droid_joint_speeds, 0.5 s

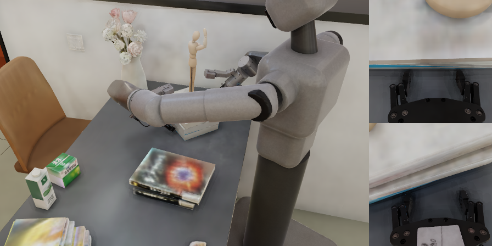R joints 4 45 -22 -110 21 44 32, 417 -139 17, 45 55 -70, 78 -63 0, 70. L joints -75 26 101 -49 -41 -13 -72, 467 71 23, -24 -62 -75, -93 37 0, 70. Camera -317 921 892, 50 -62 -60, -78 -63 0

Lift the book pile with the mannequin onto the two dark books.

[0.04, -0.01, -0.04, 0.01, -0.01, 0.02, 0.01, 0.00, -0.07, -0.03, 0.17, 0.00, -0.15, -0.05, 0.05, 0.00]
